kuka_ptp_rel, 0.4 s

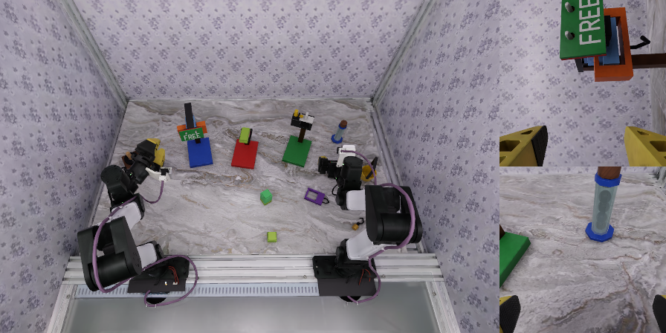R joints -3 88 21 41 2 -1, 379 -331 70, 89 -9 -45, -8 -100 4, 93. L joints 19 70 18 55 48 91, 342 297 218, 89 -46 2, 4 4 -100, 54. Camera -169 -1 957, 50 0 -86, 0 -100 -1

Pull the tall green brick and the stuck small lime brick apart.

L: PTP_REL {A1 6.18, A2 -18.07, A3 -3.82, A4 -14.83, A5 6.64, A6 -1.13}
L: GRIP(53.2)
